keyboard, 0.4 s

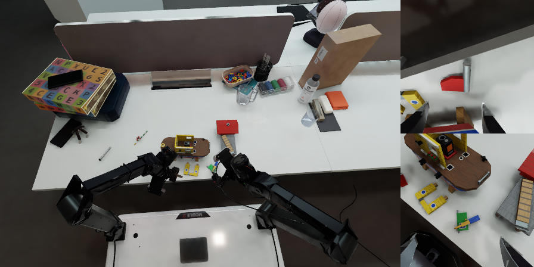R 81 859 339, -48 69 55, 76 1 65, 88. L -159 928 339, 5 97 25, -95 -3 32, 54. Camera 981, -1 87 50, 100 1 0

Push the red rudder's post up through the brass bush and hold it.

L> d5 f31 w10 j1
